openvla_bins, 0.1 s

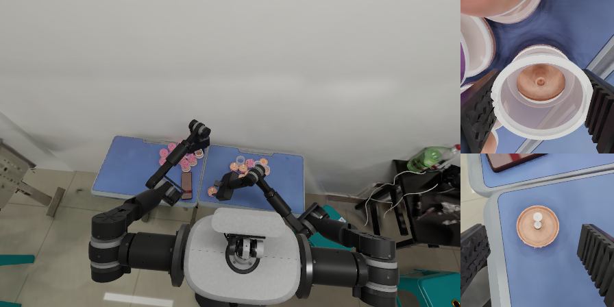R -72 190 1289, -56 25 79, 32 -81 48, 64. L -191 -5 1465, -2 50 87, 91 -36 22, 48. Camera 1301, 1 -50 -87

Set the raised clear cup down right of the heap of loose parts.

128 128 128 128 128 128 205 128 128 128 128 128 128 139
